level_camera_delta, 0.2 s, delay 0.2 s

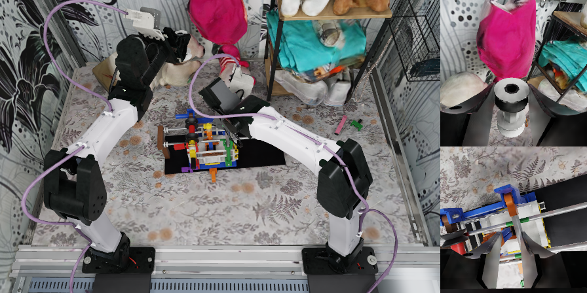R -14 787 528, -6 72 69, 95 25 -18, 24. L -128 599 677, 43 -10 90, 88 -18 -44, 40. Camera 963, -3 87 49, 100 3 0

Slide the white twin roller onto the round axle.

R509503462483465523501 L500500500500500500460
